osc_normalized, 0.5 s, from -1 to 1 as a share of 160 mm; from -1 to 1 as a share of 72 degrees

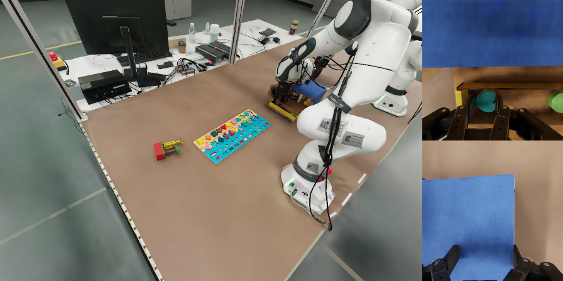R 366 -85 117, -1 23 -97, 4 -97 -23, 80. L 406 152 27, 0 -1 -100, -100 -3 0, 38. Camera -58 1153 752, 48 -46 -75, -63 -77 8

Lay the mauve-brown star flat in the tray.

[0.000, 0.000, 0.000, 0.000, 0.000, 0.000, -0.82, 0.031, 0.052, 0.246, 0.000, 0.000, 0.000, 0.14]
